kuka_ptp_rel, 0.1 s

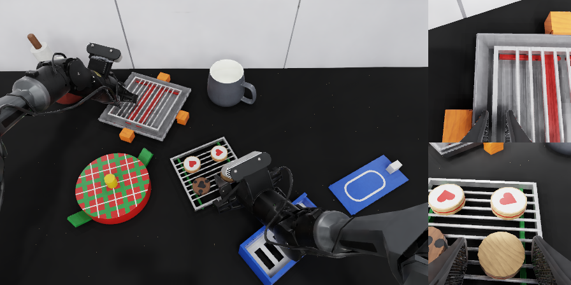R joints 36 105 -33 9 -36 -4, 340 -67 30, 74 45 -50, 52 -85 -1, 51. L joints -11 127 -100 -12 33 20, 556 190 28, 53 -22 -82, -36 -93 1, 12. Camera 16 -37 628, 56 0 -83, 1 -100 0

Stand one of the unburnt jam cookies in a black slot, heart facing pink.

R: PTP_REL {A1 0.01, A2 0.04, A3 -0.14, A4 -0.08, A5 -0.04, A6 0.26}
R: GRIP(33.8)
L: GRIP(11.5)
